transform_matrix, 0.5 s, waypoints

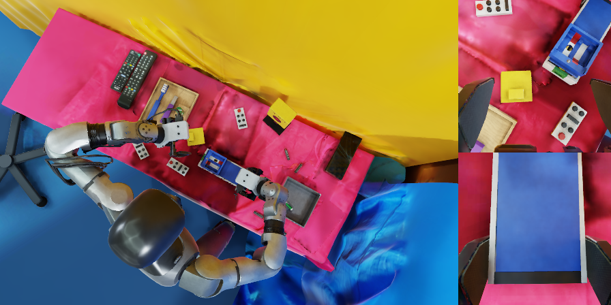R 263 -73 20, -10 60 -79, 99 17 0, 66. L 244 134 146, 41 -49 -77, -74 -68 4, 81. Camera 184 -74 1131, 11 8 -99, 62 -78 0
right matrix: -0.131 0.986 -0.104 0.263 0.781 0.168 0.601 -0.073 0.610 -0.003 -0.792 0.020; gripper: 0.066
left matrix: 0.541 -0.735 0.409 0.244 -0.547 -0.676 -0.493 0.134 0.639 0.043 -0.768 0.146; gripper: 0.081

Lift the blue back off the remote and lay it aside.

right matrix: -0.131 0.986 -0.105 0.263 0.780 0.168 0.603 -0.073 0.612 -0.002 -0.791 0.020; gripper: 0.026
left matrix: 0.153 -0.986 0.064 0.236 -0.864 -0.165 -0.476 0.057 0.480 0.018 -0.877 0.092
